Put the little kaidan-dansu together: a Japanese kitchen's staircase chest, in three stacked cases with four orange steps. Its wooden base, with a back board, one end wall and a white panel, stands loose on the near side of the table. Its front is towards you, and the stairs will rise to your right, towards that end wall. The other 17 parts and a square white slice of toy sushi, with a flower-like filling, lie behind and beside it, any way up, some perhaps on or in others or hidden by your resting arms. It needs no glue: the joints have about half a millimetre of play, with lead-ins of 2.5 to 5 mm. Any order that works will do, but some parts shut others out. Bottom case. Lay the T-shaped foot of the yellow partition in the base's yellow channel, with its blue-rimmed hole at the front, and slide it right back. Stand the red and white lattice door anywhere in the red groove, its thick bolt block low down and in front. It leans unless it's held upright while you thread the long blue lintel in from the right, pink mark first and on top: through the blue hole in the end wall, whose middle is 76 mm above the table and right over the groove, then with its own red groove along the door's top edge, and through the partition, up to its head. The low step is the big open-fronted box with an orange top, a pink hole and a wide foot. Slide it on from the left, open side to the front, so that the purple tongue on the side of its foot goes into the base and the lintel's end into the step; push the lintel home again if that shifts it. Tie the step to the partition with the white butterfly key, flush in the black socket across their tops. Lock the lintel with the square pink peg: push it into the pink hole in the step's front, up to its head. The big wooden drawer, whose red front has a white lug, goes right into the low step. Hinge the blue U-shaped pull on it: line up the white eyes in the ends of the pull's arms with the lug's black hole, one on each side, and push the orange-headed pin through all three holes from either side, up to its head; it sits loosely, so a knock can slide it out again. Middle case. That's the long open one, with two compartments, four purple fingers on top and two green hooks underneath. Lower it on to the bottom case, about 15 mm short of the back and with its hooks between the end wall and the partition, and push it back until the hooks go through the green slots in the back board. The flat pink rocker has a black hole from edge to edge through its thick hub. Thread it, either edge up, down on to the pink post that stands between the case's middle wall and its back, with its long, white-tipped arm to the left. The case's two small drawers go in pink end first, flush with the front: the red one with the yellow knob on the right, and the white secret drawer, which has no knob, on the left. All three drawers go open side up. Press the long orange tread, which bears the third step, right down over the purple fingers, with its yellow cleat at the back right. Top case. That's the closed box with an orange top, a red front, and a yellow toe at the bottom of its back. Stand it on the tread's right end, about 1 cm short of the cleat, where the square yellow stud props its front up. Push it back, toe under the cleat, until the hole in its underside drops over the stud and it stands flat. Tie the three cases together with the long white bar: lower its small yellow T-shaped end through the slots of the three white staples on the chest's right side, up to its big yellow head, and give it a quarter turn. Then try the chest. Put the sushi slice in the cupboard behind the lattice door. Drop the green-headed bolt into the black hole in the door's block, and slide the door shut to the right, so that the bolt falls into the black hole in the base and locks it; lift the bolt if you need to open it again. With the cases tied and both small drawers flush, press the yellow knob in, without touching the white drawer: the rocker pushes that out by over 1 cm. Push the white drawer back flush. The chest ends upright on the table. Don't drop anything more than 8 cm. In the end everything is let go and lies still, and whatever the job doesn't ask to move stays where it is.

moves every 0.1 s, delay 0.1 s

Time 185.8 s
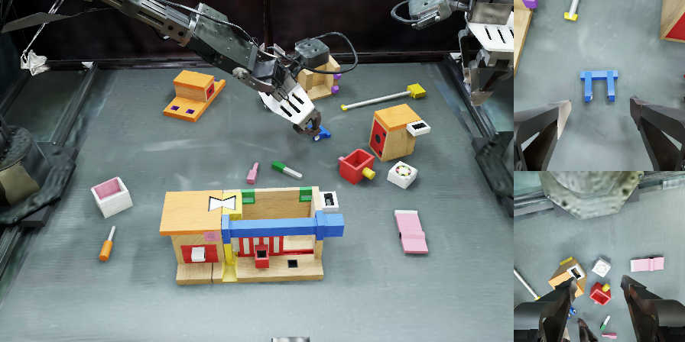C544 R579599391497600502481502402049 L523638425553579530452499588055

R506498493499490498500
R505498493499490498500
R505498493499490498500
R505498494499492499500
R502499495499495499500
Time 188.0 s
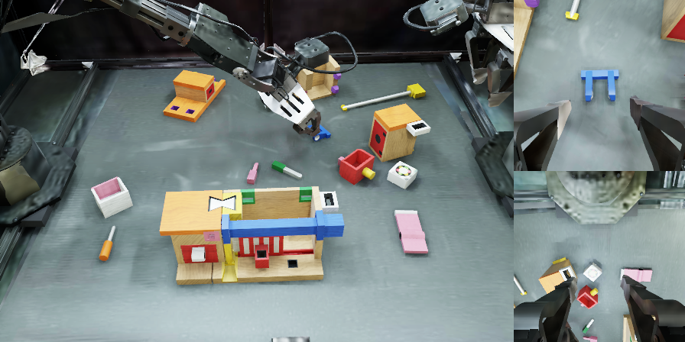C544 R583597388498600500497500400049 L523638425553579531450500587055

L504510498500499501500
L504512499500498502500
L503513499
L504512500
L503512502500500501500
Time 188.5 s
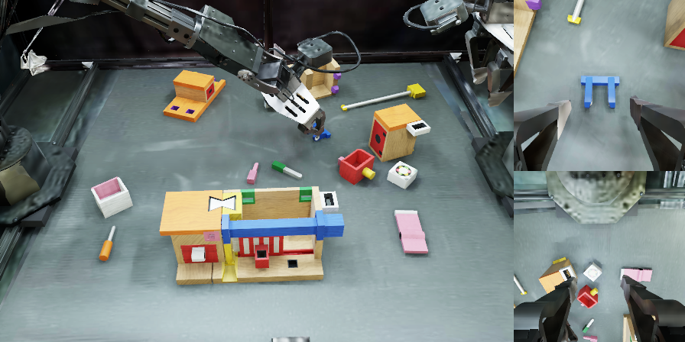C544 R583597388498600500497500400049 L525639426552579532448500585055

L503511504
L502511505500499501500
L503512504
L503513505
L502513505
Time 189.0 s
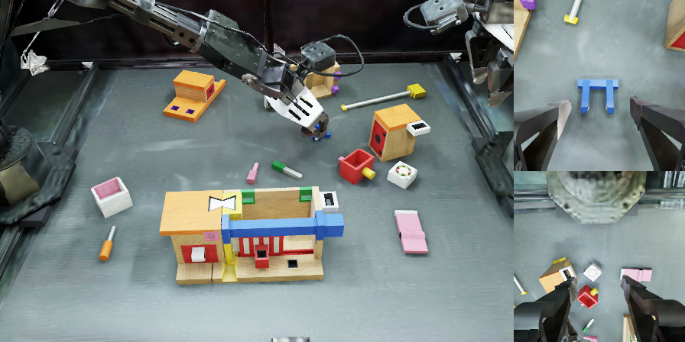C544 R583597388498600500497500400049 L526641426552579532448500585055

L502513505
L503513505
L503511505
L502512504
L501513504
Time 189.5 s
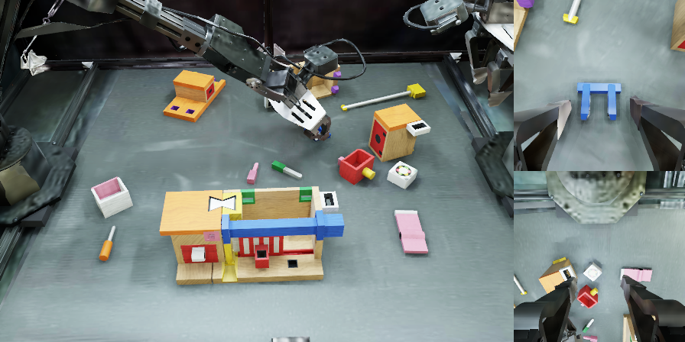C544 R583597388498600500497500400049 L528643427552579533447500585055

L501513503
L500513502
L499510503
L499508503
L499508502
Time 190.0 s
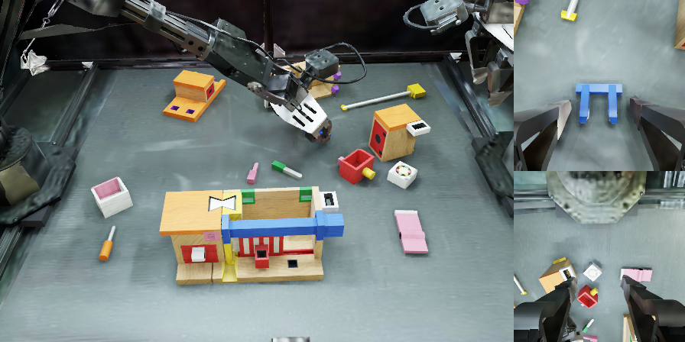C544 R583597388498600500497500400049 L528645427552579533447500585055

L499508503
L499508502
L499505502
L499504502
L499503501
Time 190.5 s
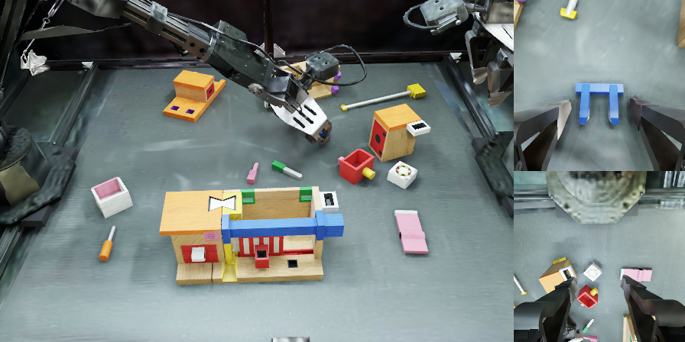C544 R583597388498600500497500400049 L528647428552579533447500585055

L499503501
L499502501
L498503500
L500500500
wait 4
L499495500
L498491500
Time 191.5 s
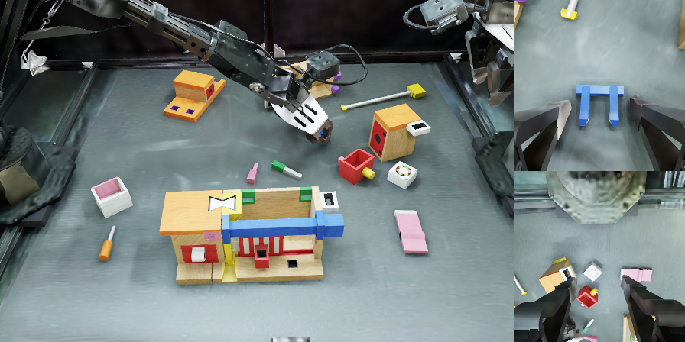C544 R583597388498600500497500400049 L529647428552579532447500585055

L499494500
L499497501
L500498501
L500498500
L500497499
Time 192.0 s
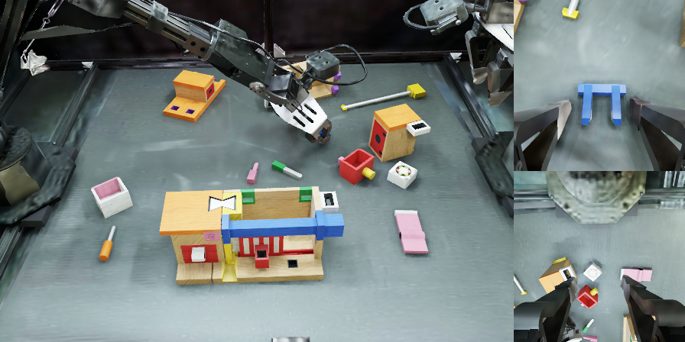C544 R583597388498600500497500400049 L528647428551580533447499585055

L500497498
L500497498
L500498498
L500498497
L500498498
L500497499
L500497498
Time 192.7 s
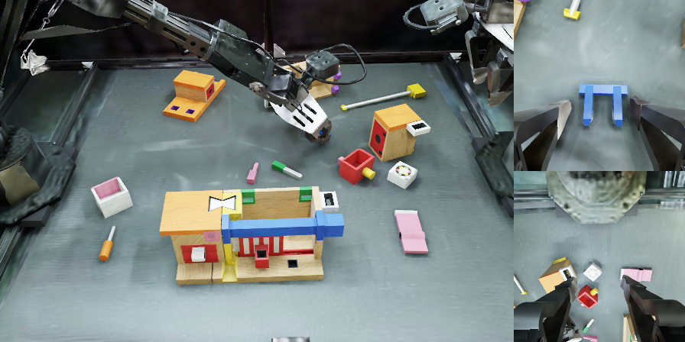C544 R583597388498600500497500400049 L528647428551580533447499585055

L500498499
L501497500
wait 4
L501498500
hold
L501499500500500499460
L501499500500500499460
L500499500500500499460
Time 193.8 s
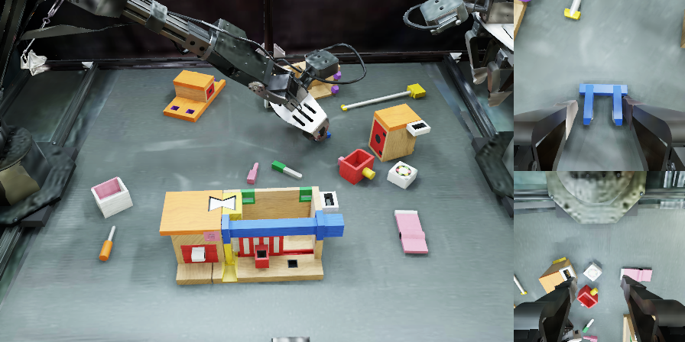C544 R583597388498600500497500400049 L528646428551579533447500585037

L499500500500500500468
L500500500500500500468
L500500500500500500468
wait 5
L504497497500501499490
L507495495501502499490
L506481493
L506467491502504500490
L502458483504509505490
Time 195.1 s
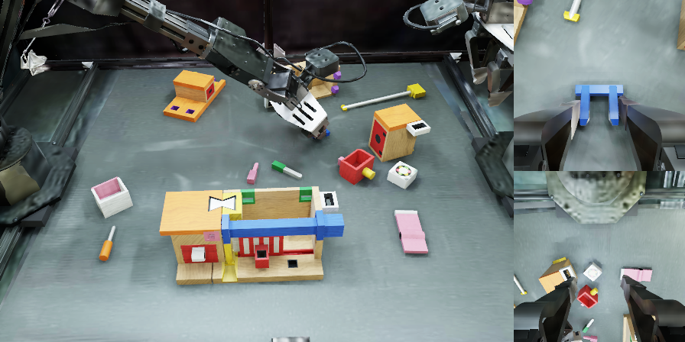C544 R583597388498600500497500400049 L528644428551579533448499585033

L498456475506514509490
L491465469507515513490
L486473467507515515490
L486475464507515515490
L488473461507516514490
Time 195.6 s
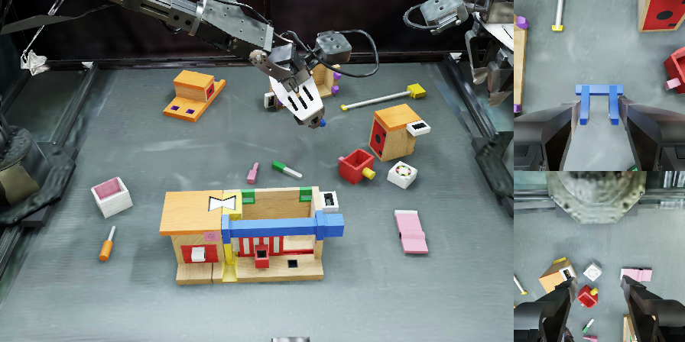C544 R583597388498600500497500400049 L524630418543585531467482593033

L489473461507516513490
L490474461507516512490
L494481470505512509490
L493482471506511509490
L491482469506512510490
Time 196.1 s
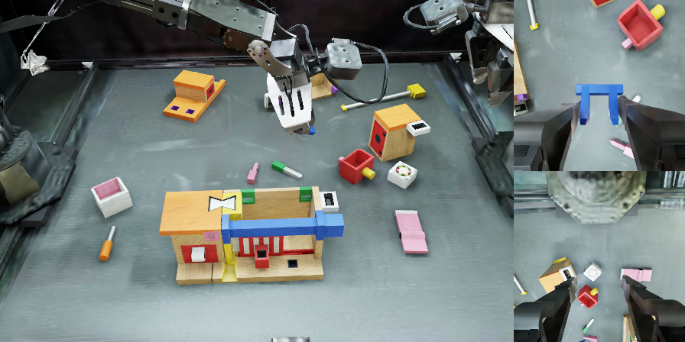C544 R583597388498600500497500400049 L518621404532589532493469595033

L493484472505511508490
L492484469505512508490
L490483467506513510490
L492486472505511508490
L491487468505512509490
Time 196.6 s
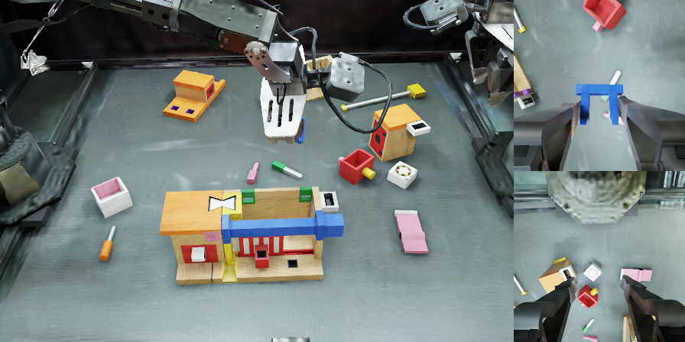C544 R583597388498600500497500400049 L513615392524591534514462591033

L489488467506513510490
L491491473506511508490
L490493469506512509490
L488494467507513511490
L490498471506510510490
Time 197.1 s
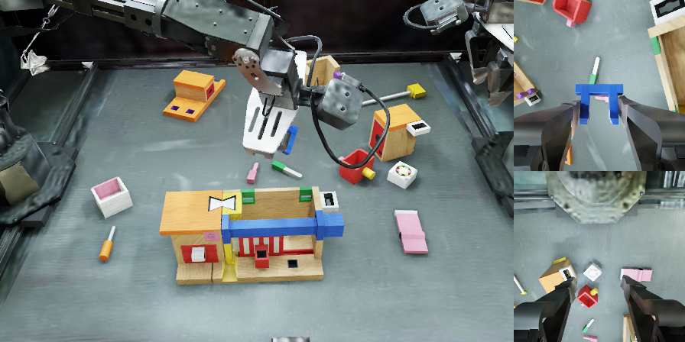C544 R583597388498600500497500400049 L508609380518591538535458584033

L488500468506511511490
L487501466507513512490
L489502472506511510490
L488503468506512510490
L486504466507513512490
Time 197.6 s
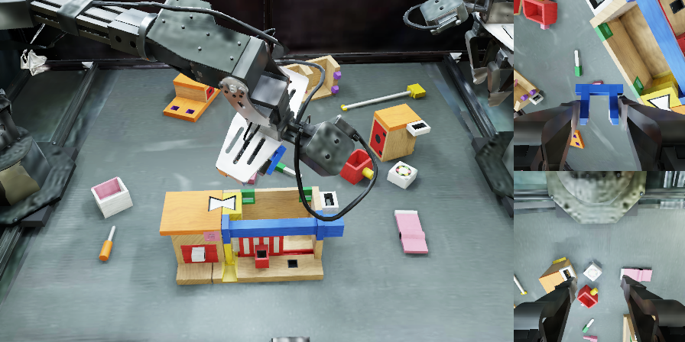C544 R583597388498600500497500400049 L502607367511590542554459573033

L488505472506510510490
L486507469506511511490
L485508468507513512490
L487508473506511510490
L485511470506512510490
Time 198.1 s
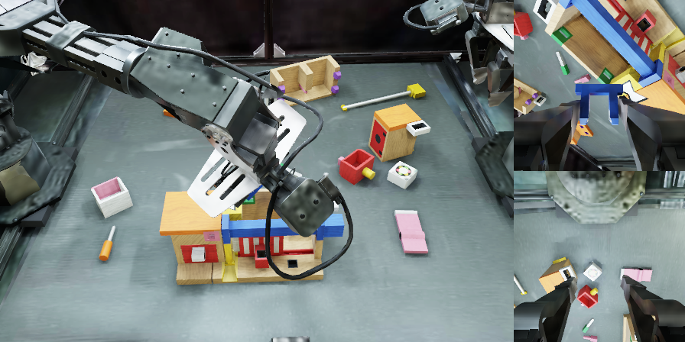C544 R583597388498600500497500400049 L497607357505588548571463560033

L483514469507513511490
L486514474507510510490
L485517472507511510490
L483520473507513512490
L486519477506511510490
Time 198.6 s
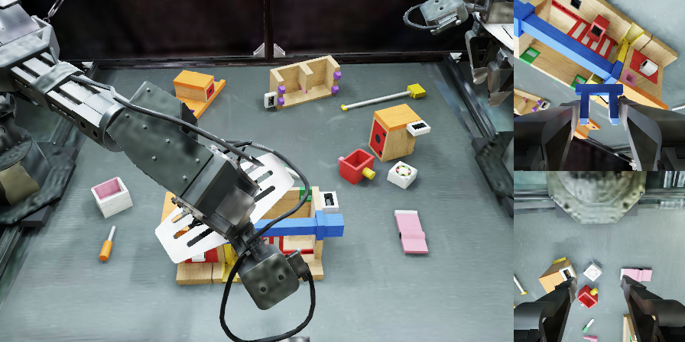C544 R583597388498600500497500400049 L490611345502584554584469545033

L484522477506512510490
L483526478507513511490
L486524483507510510490
L485528486507511511490
L485533489507512512490
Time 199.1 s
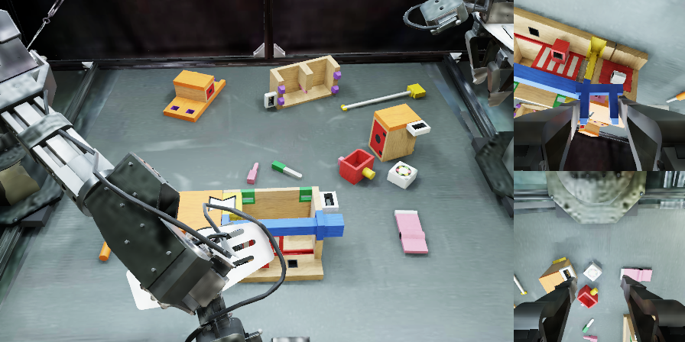C544 R583597388498600500497500400049 L484619336500579561594480526033

L487530492507511510490
L489530498507510509490
L491528503506510509490
L492527507506509509490
L493524507506507508490
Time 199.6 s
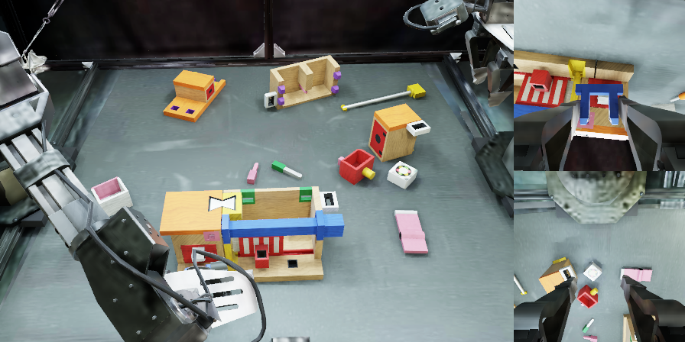C544 R583597388498600500497500400049 L479630333499575567599493509033

L493519504505505506490
L494514506504503504490
L496511507503503503490
L497509509502502503490
L498506509502502502490
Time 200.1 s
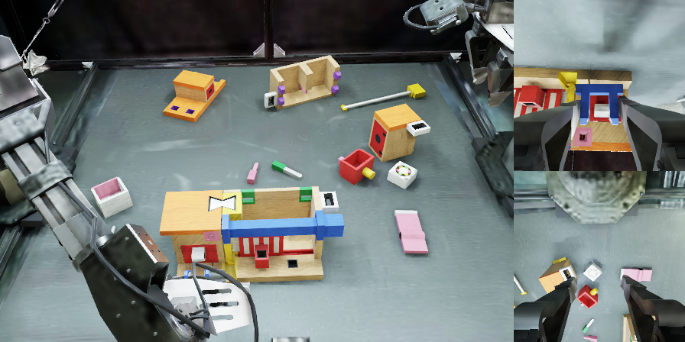C544 R583597388498600500497500400049 L478635336499572569600498503033

L498504510
L499501510
L500499508
L501499506
L501499504
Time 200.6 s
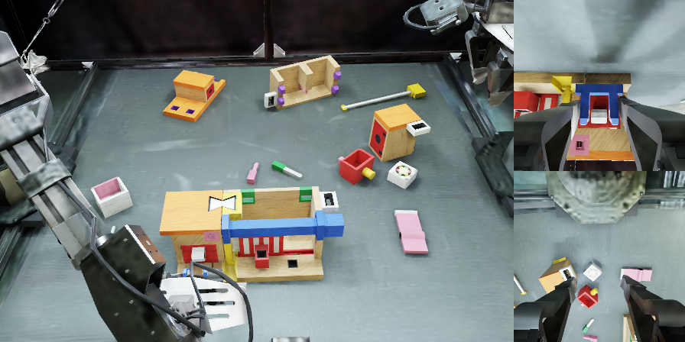C544 R583597388498600500497500400049 L477637338500571570600499501033

L500499503
L500499503
L500499503
L501499502
hold
hold
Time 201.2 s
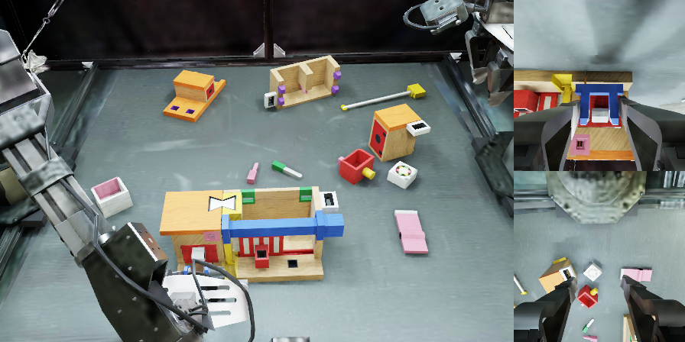C544 R583597388498600500497500400049 L477637339499571570600499502033

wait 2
L500500502501500501490
L500499504502500501490
L500500505
L500501505
L499502504
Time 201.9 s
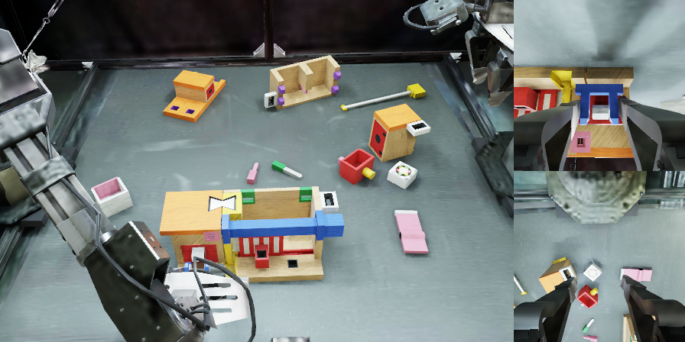C544 R583597388498600500497500400049 L477637340499570572600500501033

L499502502
hold
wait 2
L500501502499500500490
L499501503
L500501505
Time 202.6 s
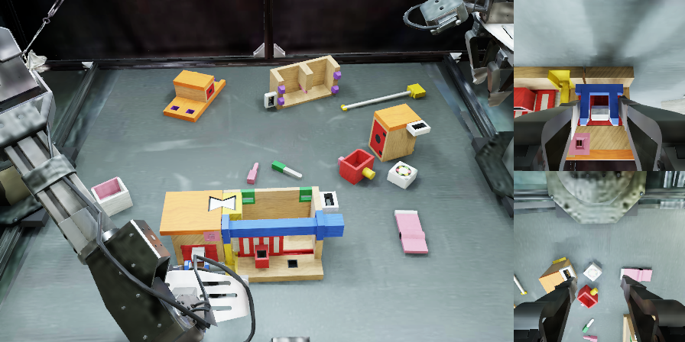C544 R583597388498600500497500400049 L477637341499570572600500501033

L500500506
L500500508
L500500508
L501501508
L500503508
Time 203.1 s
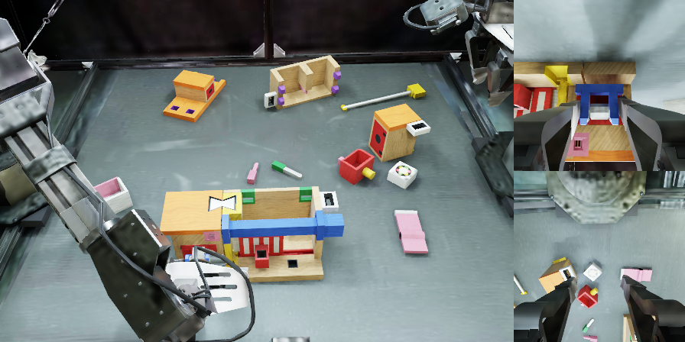C544 R583597388498600500497500400049 L477637344498570571600501502033

L500502506
L500504504
L500506502
L499509501
L499510501
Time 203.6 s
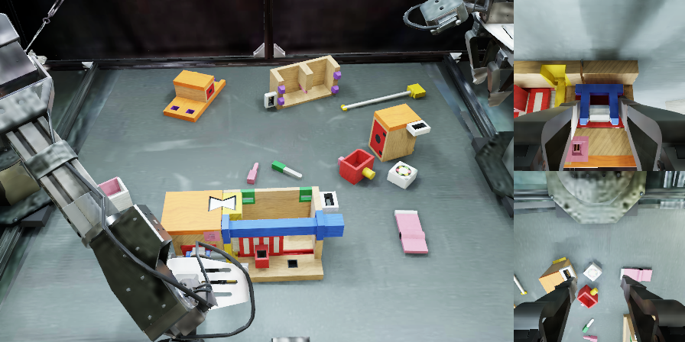C544 R583597388498600500497500400049 L477638346499570571600501501033

L499509501
L499510501
L499511501
L499509501
L499508500
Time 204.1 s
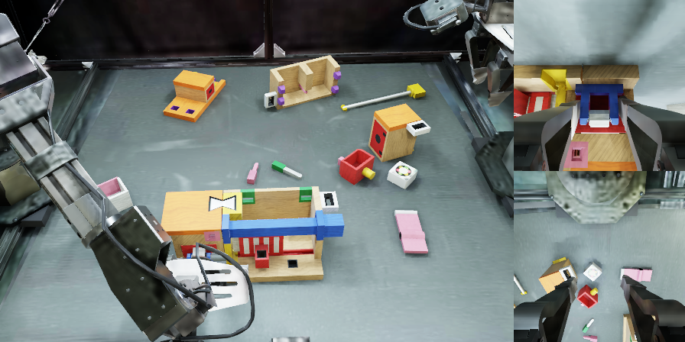C544 R583597388498600500497500400049 L477639346499571570600500501033

L499508500
L499507501
L499507500
L500507500
L500500500500500500490
L500500500
L500500500
hold
L500500500500500500517
L500500500500500500517
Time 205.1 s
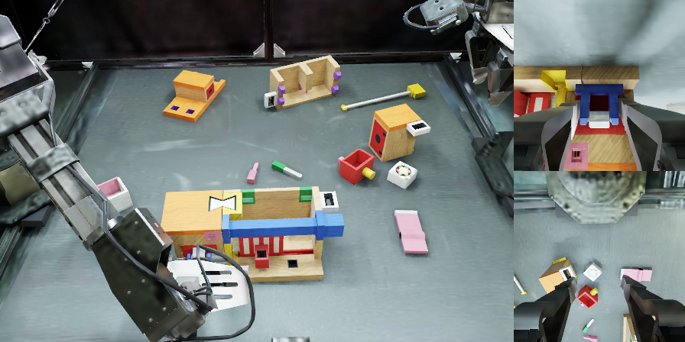C544 R583597388498600500497500400049 L477639346499570571600500501034

L500500500500500500515
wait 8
L499501497
L499502494
L499494486500501500500
L499486478
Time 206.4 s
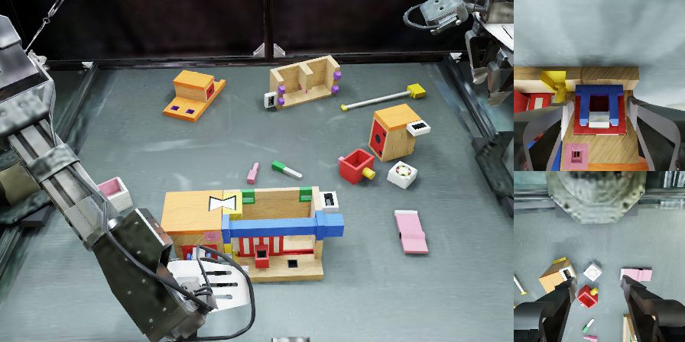C544 R583597388498600500497500400049 L477639346499570571600500501049

L484478477499502500500
L470474480498502501500
L461479488496502500500
L457486497496502500500
L457493502496502500500
